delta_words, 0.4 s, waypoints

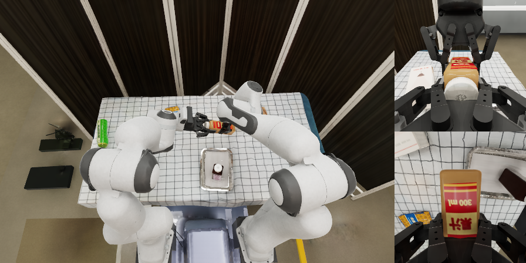R 97 1009 588, -35 94 -2, 6 0 -100, 43. L 54 997 586, 94 35 5, 5 -1 -100, 43. Camera 1253, -2 87 49, 100 2 0

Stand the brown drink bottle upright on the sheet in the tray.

R left 3 up 3 near 2 tipnear 1 cw 1 tipleft 24 close 40 L right 7 up 18 near 1 tipnear 1 tipleft 23 close 40
